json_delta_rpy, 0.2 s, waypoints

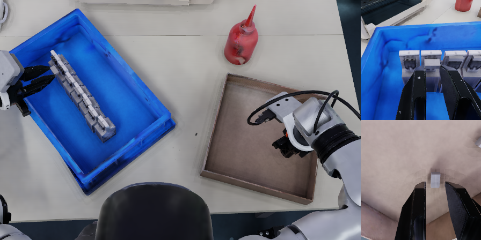R 244 -274 23, -1 1 -100, 52 -86 -1, 20. L 372 196 87, 57 -75 -34, -80 -60 -2, 15. Camera -1 0 861, 34 -6 -94, -1 -100 6

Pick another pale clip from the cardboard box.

{"right": {"position": {"x": 1.0, "y": -0.2, "z": -8.7}, "rotation": {"roll": 0.2, "pitch": -0.3, "yaw": 0.2}}, "left": {"position": {"x": 2.1, "y": -4.3, "z": 0.0}, "rotation": {"roll": -0.1, "pitch": 0.3, "yaw": -0.2}, "grip": 0.00}}
